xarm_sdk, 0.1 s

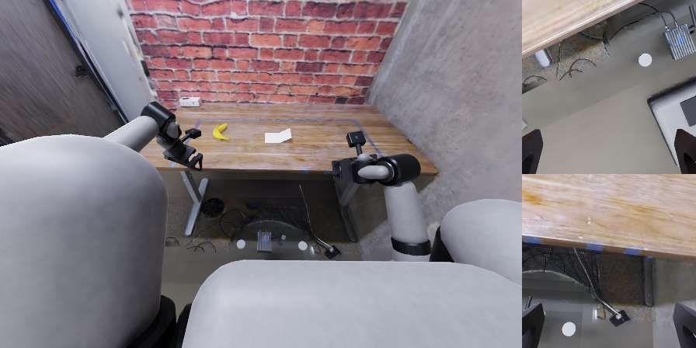R 501 -246 142, 75 -12 -66, 2 -98 20, 89. L 550 341 101, 23 -11 -97, -43 -90 0, 89. Base. Camera 66 58 549, 70 1 -72, 1 -100 0
right.set_servo_cartesian([500.6, -245.5, 142.4, 163.2, -46.7, 13.5])
right.set_gripper_position(841)
left.set_servo_cartesian([550.1, 341.3, 100.8, -179.9, -14.9, -25.5])
left.set_gripper_position(843)
base.move(0.0, 0.0, 0.0)

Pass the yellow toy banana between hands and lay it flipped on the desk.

right.set_servo_cartesian([500.6, -245.5, 142.4, 163.1, -46.6, 13.6])
left.set_servo_cartesian([550.1, 341.2, 100.8, -180.0, -14.9, -25.5])
base.move(9.6, -0.3, 0.0)
